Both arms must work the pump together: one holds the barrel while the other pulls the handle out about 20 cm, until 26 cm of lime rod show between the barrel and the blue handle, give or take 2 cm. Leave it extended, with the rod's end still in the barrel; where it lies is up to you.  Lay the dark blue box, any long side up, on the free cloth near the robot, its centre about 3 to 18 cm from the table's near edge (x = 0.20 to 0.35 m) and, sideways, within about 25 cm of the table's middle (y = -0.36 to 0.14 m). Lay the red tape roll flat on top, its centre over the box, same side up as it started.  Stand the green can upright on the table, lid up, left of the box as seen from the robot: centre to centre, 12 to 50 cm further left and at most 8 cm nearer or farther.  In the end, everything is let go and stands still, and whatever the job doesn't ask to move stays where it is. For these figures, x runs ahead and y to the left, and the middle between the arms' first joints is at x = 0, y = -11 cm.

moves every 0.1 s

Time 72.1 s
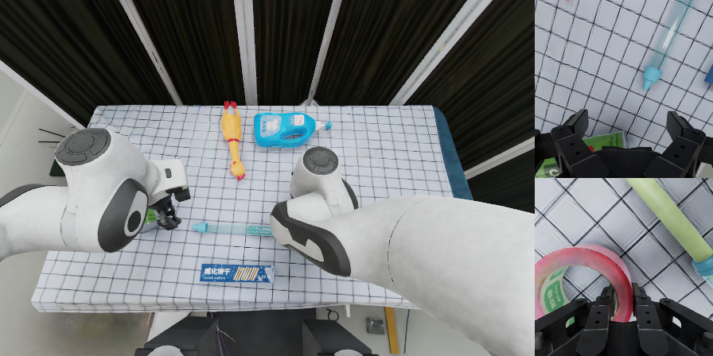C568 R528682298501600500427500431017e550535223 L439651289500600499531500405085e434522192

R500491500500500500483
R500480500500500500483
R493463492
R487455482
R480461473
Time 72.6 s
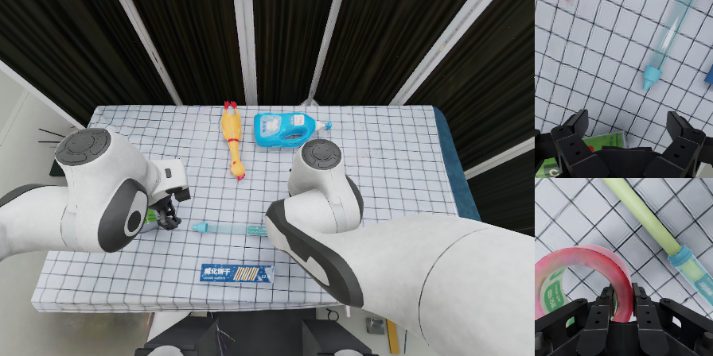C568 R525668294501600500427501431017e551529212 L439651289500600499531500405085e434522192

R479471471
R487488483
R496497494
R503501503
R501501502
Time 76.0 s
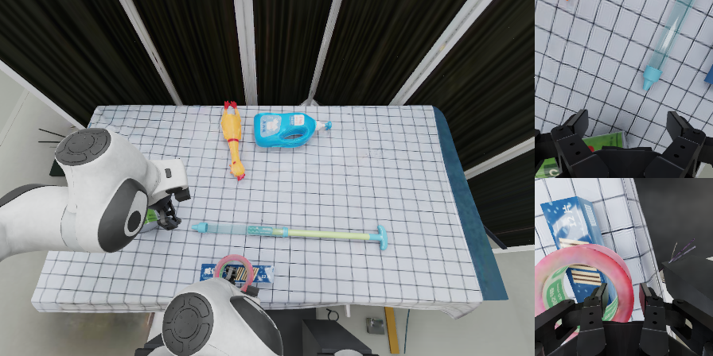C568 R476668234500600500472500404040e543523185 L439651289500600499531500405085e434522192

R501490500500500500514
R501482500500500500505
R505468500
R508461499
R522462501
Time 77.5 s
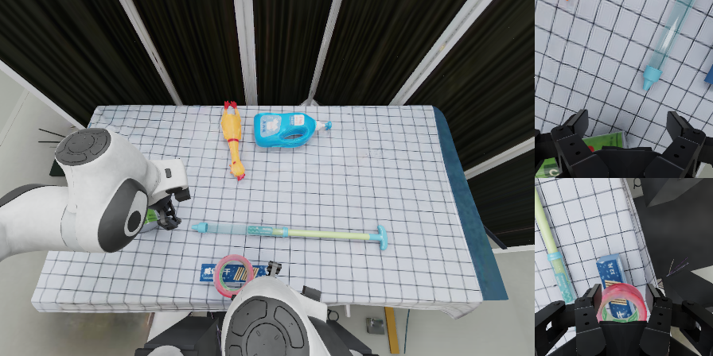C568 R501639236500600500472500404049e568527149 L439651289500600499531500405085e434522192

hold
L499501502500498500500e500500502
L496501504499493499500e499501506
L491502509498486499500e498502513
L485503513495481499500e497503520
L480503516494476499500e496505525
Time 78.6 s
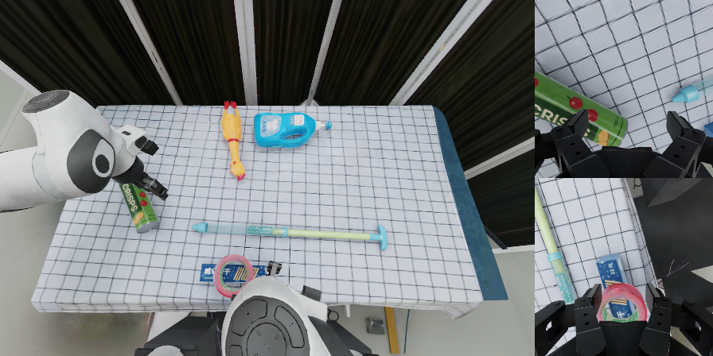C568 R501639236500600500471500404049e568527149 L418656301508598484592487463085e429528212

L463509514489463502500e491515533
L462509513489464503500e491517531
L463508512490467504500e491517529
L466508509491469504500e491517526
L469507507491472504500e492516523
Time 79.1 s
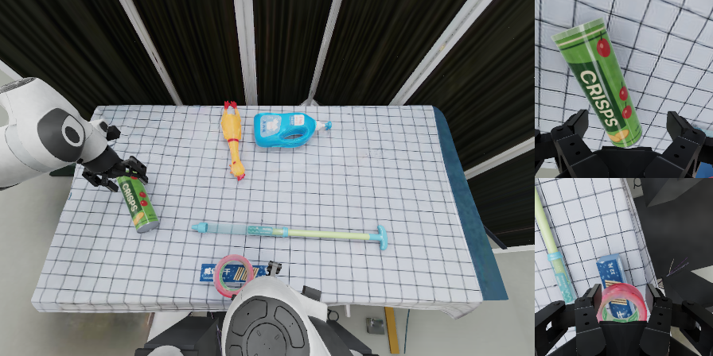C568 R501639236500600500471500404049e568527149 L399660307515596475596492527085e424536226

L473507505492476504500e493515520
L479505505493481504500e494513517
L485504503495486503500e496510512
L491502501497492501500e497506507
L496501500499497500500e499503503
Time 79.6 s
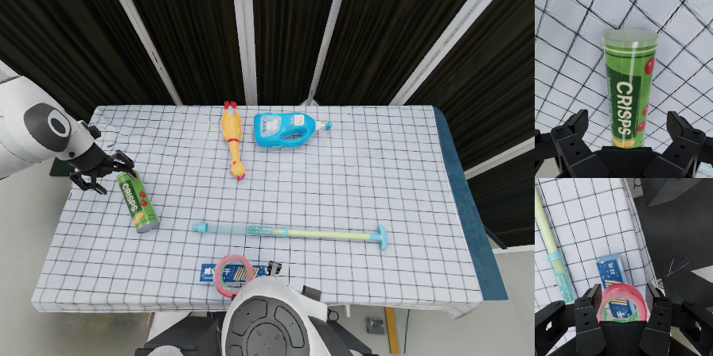C568 R501639236500600500471500404049e568527149 L390663308518594471586500552085e422541233

L500500500
hold
hold
hold
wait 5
L502511499
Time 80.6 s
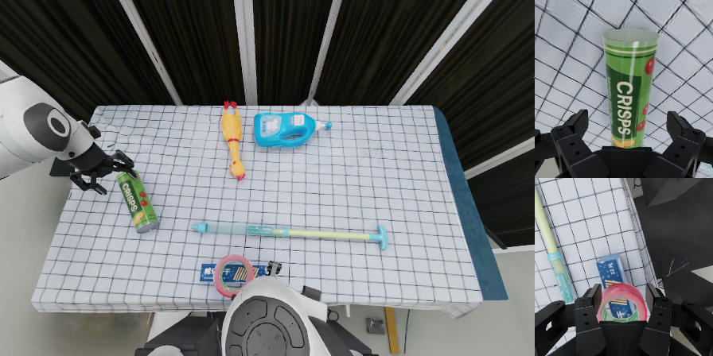C568 R501639236500600500471500404049e568527149 L390663308518594471585500552085e422541233

L504522499499501500500
L504531498
L504530498
L502523497
L502520496
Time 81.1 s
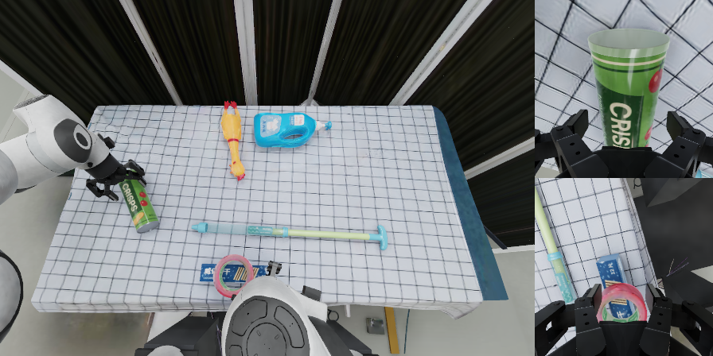C568 R501639236500600500471500404049e568527149 L392676306518594469586501551085e422545238

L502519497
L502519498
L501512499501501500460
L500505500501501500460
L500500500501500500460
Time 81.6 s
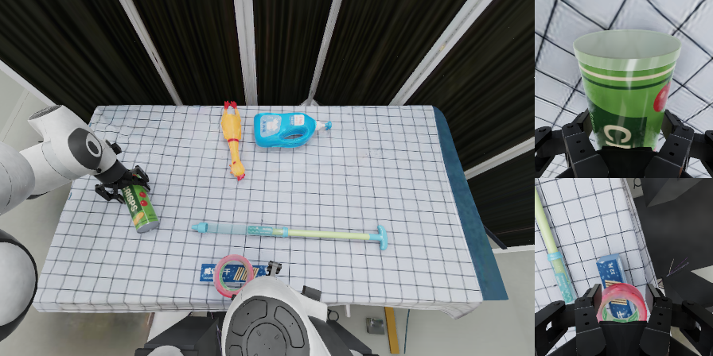C568 R501639236500600500471500404049e568527149 L393682306517594470586501551069e422547240

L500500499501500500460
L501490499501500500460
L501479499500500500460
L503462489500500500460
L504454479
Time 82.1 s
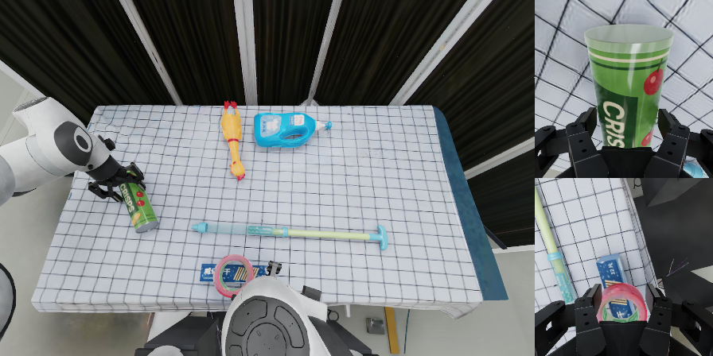C568 R501639236500600500471500404049e568527149 L393672304518594470586500551061e422543235

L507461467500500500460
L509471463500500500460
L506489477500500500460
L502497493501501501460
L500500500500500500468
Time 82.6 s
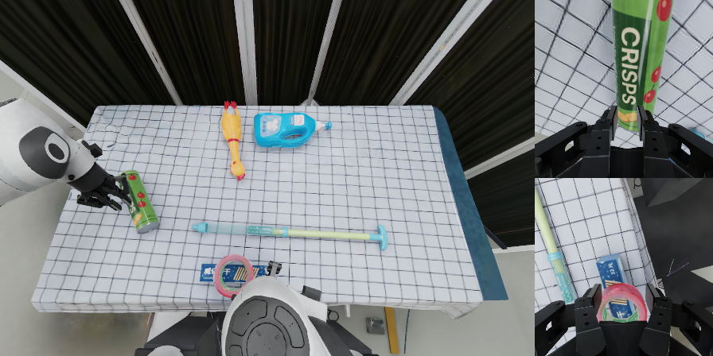C568 R501639236500600500471500404049e568527149 L396662293518594470586500551018e424533222

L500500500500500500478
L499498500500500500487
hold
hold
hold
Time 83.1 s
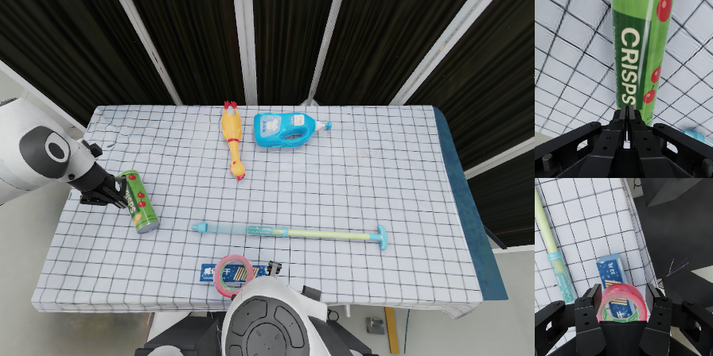C568 R501639236500600500471500404049e568527149 L396662293518594470586500551001e424533223

L497498508500500500540
L494497517500500500540
L492497525500500500540
L493499524500500500540
L494499519500501500540
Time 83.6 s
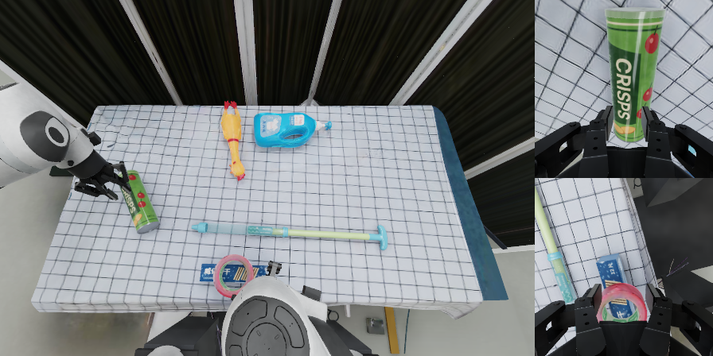C568 R501639236500600500471500404049e568527149 L393661302517594470586500551036e423537228

L495499515500500499540
L496499512500500499540
L497500508500500500535
L499502505500500500526
L499504504500500500517
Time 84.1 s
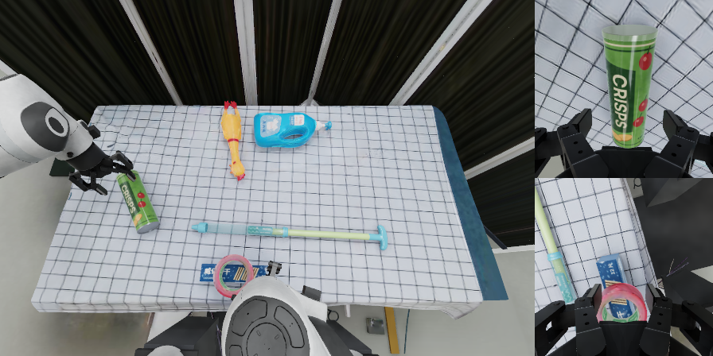C568 R501639236500600500471500404049e568527149 L391661307517594470586500551081e423540232

L498506504500500500508
L498507505
L499506505
L499505504
L500502503
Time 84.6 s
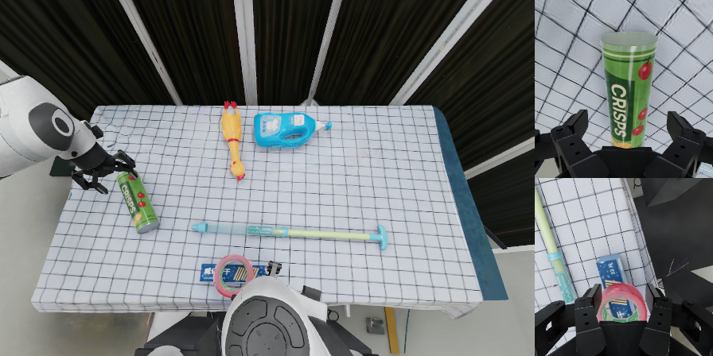C568 R501639236500600500471500404049e568527149 L390664309517594470586500551085e422542234

hold
hold
hold
hold
L502511497
L504522494
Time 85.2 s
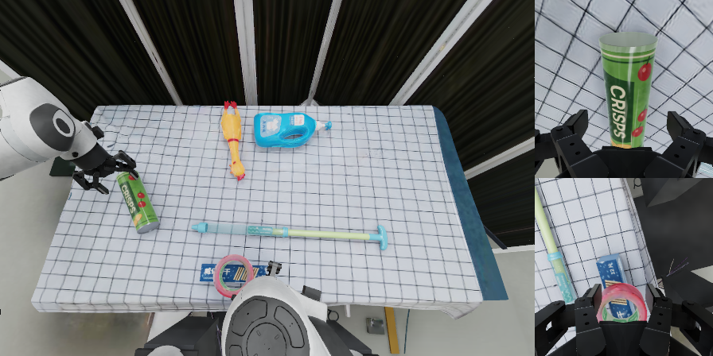C568 R501639236500600500471500404049e568527149 L391666308518594470586500551085e422542234

L504531493
L503528496
L501516499
L501512499
L501512498
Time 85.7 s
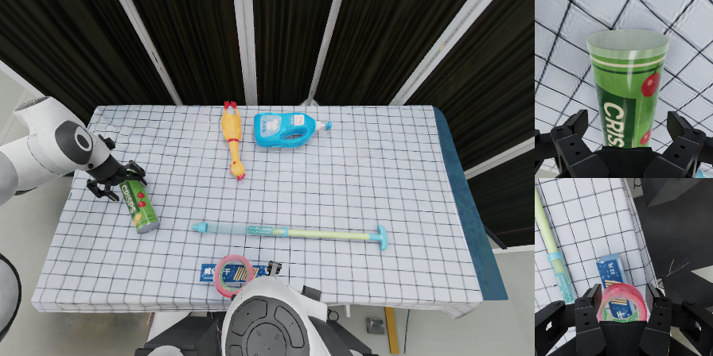C568 R501639236500600500471500404049e568527149 L392676306517594470586500551085e422545238

L501514498
L500510499
L500506500
L500506499
L501508499
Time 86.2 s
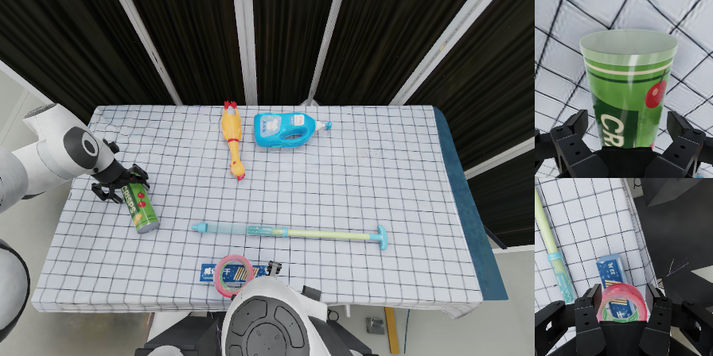C568 R501639236500600500471500404049e568527149 L393681305517594470586500551085e422547239

L501509499
L501508500
L500505500
L500503500500500499460
L500500500500500499460
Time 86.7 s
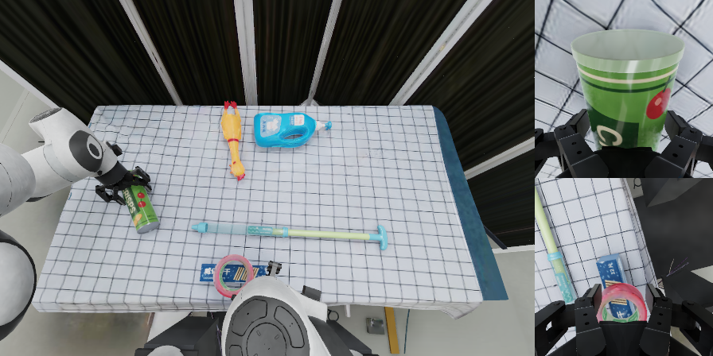C568 R501639236500600500471500404049e568527149 L393683305518594470586500551076e422548240

L500500500500500500460
L500500500500500500460
L500500500500500500460
L500500500500500500460
L500500500500500500460
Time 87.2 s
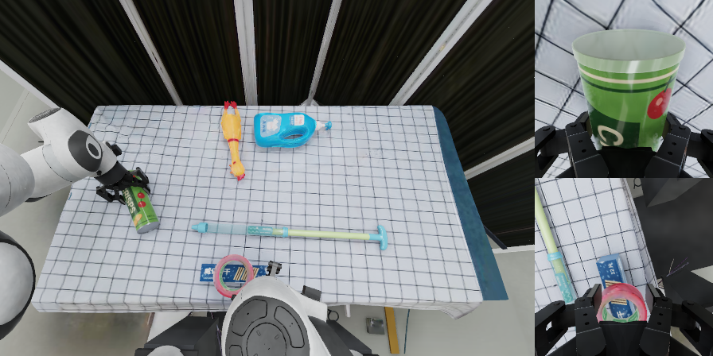C568 R501639236500600500471500404049e568527149 L393683305518594470586499551066e422547240

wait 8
L500489500
L500478500
L502462490
L504455478
L508461467
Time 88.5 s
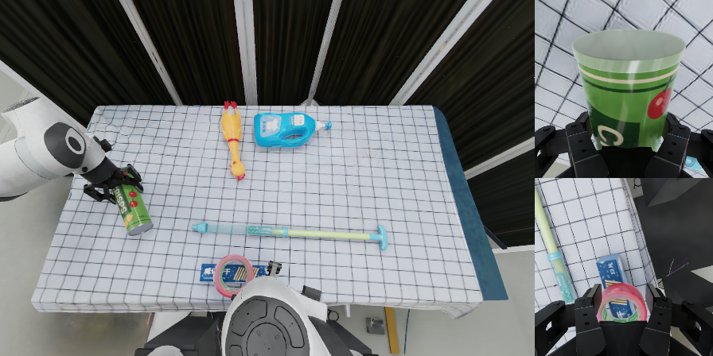C568 R501639236500600500471500404049e568527149 L394669300519594470586499551066e423540232

L509470464
L505487477
L501496492
L498502503
hold
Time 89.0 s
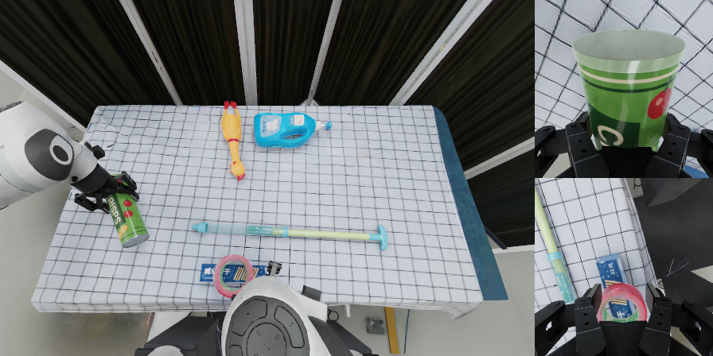C568 R501639236500600500471500404049e568527149 L396664293518594470586499551066e424533223

hold
L499498500
hold
hold
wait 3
L502498494506505498490
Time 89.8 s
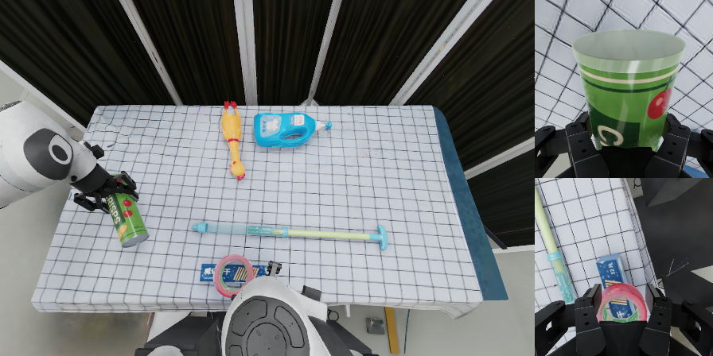C568 R501639236500600500471500404049e568527149 L396663293518594471587498549066e424533222

L503496489512511495490
L505494484516512494490
L504495484515511494490
L504496488515512494490
L505496488514512493490
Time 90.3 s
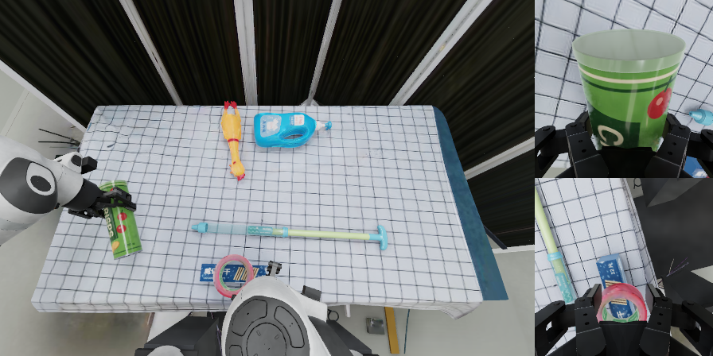C568 R501639236500600500471500404049e568527149 L398660286524597490594479526066e424526208

L504495487515512494490
L504494487515512494490
L505495487515511494490
L504495487515511494490
L503495488515512494490
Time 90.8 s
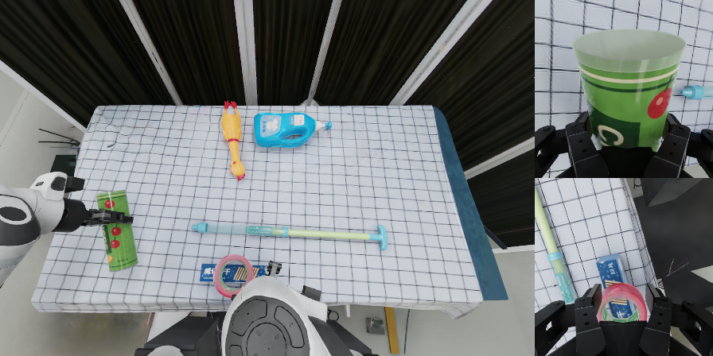C568 R501639236500600500471500404049e568527149 L400657280535593509594466498066e424523195

L504494487515512494490
L504494488514511494490
L504493487515511493490
L504494487515512493490
L503494487515512494490
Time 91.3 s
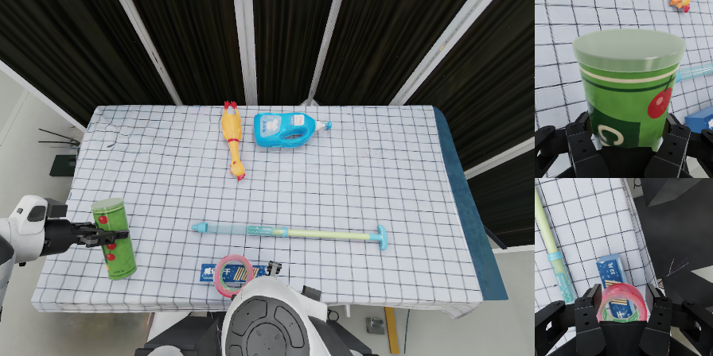C568 R501639236500600500471500404049e568527149 L402655274547585522587460471066e423522187

L503494487514512494490
L504493487514512494490
L502493487515511494490
L503493487515511494490
L504494486515512494490
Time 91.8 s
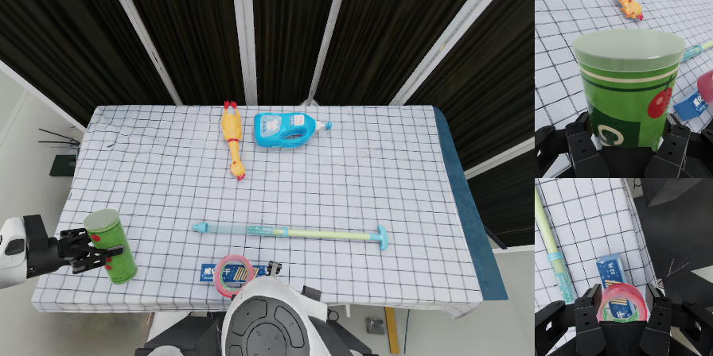C568 R501639236500600500471500404049e568527149 L405651266563571530571463440066e421522183

L503494486514512494490
L502495487514511494490
L502495488514511494490
L502496487514512494490
L502497486514512493490
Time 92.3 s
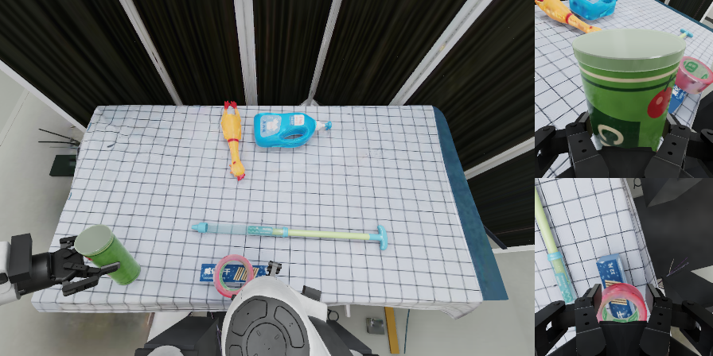C568 R501639236500600500471500404049e568527149 L407648259577556531551475418066e418523187

L501498486514512494490
L501498486514512494490
L502500486514512494490
L502502485514512494490
L501507487513511494490
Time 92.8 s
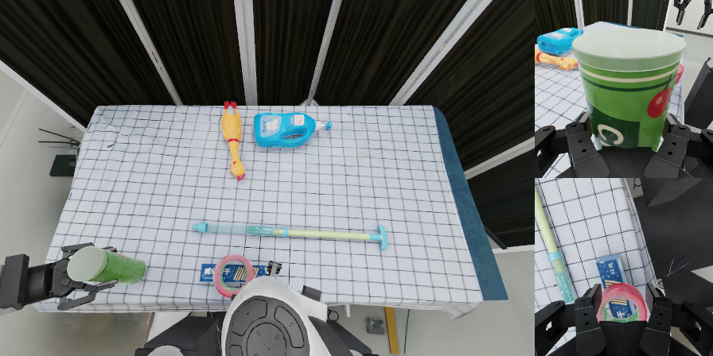C568 R501639236500600500471500404049e568527149 L409648251589539525530493405066e414526200

L502508489512510494490
L500511493507505497490
L499512497
L499509500
L500508499
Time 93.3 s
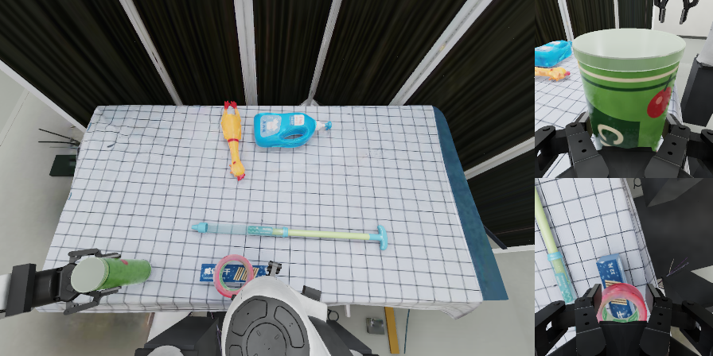C568 R501639236500600500471500404049e568527149 L410652248592534522523500403066e410530209

L500509500
L500508501
L499508501
L499508501
L499506501
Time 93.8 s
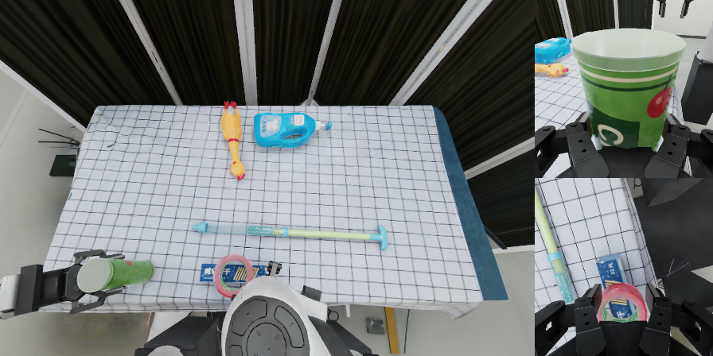C568 R501639236500600500471500404049e568527149 L410656248592534522523500403066e409532213

L499503501
hold
hold
hold
hold
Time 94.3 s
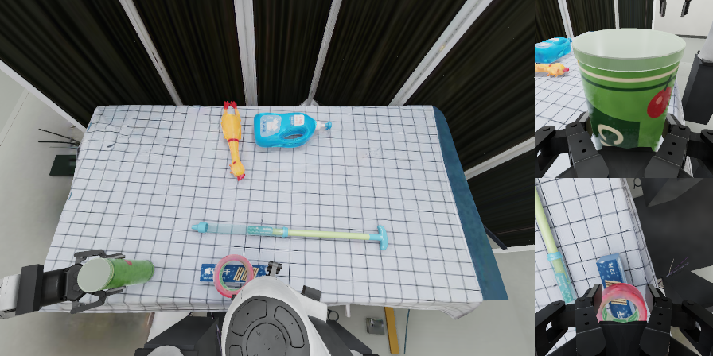C568 R501639236500600500471500404049e568527149 L410656248592534522523500403066e408532214

hold
L500501501500500500519
L500502500500500500519
L500502500500500500519
L499501500500500500512
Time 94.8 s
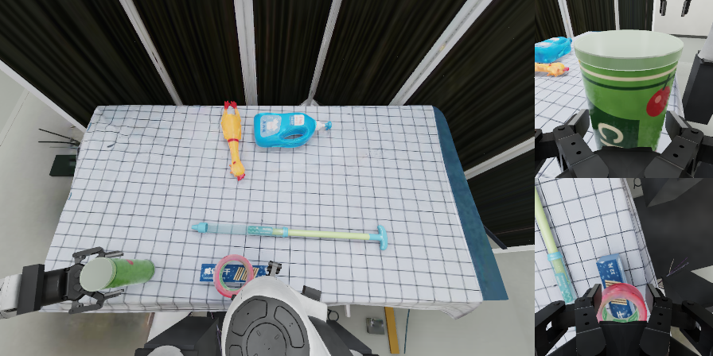C568 R501639236500600500471500404049e568527149 L410657248592534522523500403084e408532214

L492494498
L485488496
L471476492
L462469490
L460467489
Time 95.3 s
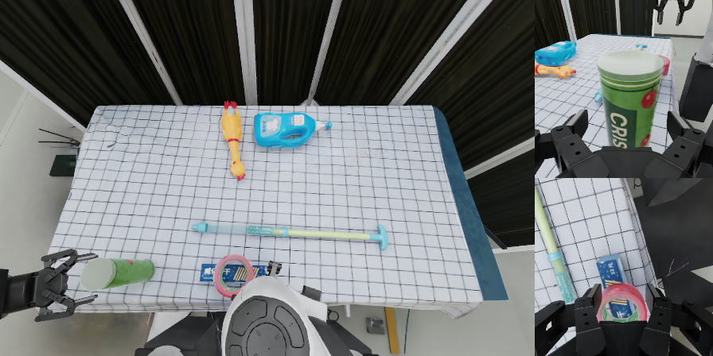C568 R501639236500600500471500404049e568527149 L397647245591534523524501403085e407531210

L464470489
L482484494
L495495498
L504502500
L502502500
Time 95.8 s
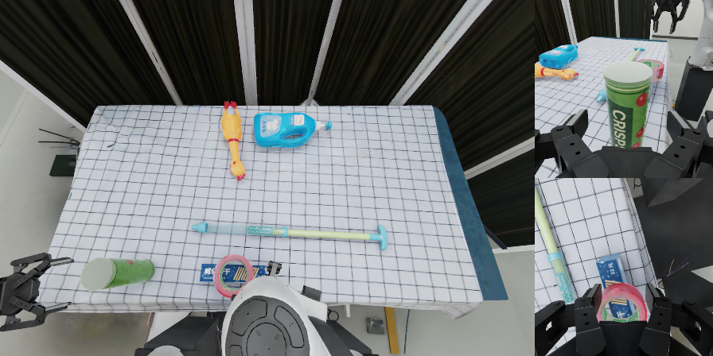C568 R501639236500600500471500404049e568527149 L391642243592534522523500403085e406531208

hold
hold
hold
hold
hold
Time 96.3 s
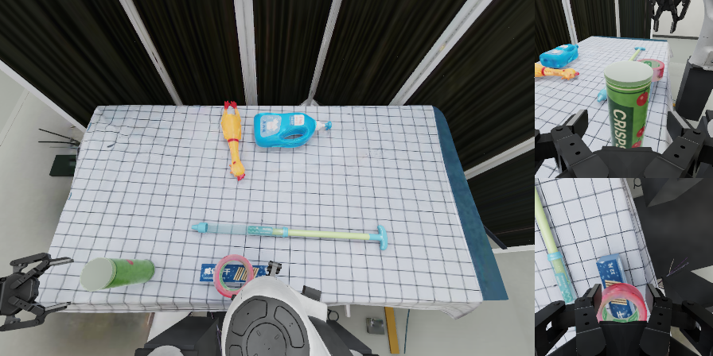C568 R501639236500600500471500404049e568527149 L390642243592534522523500403085e406531208

hold
hold
hold
hold
hold
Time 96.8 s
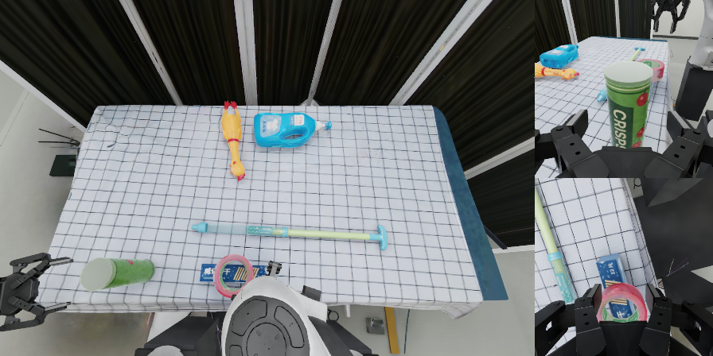C568 R501639236500600500471500404049e568527149 L390642243592534522523500403085e406531208

hold
hold
hold
hold
hold
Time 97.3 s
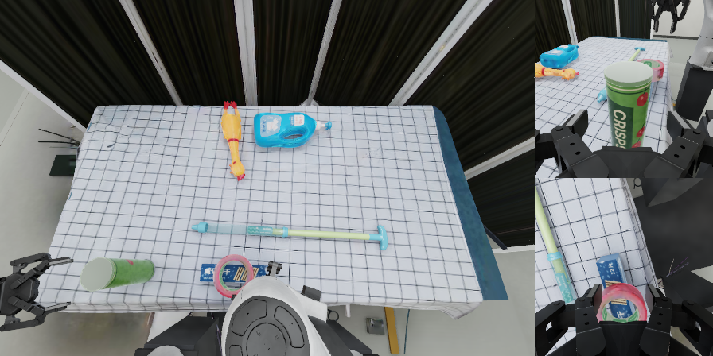C568 R501639236500600500471500404049e568527149 L390642243592534522523500403085e406531208

done
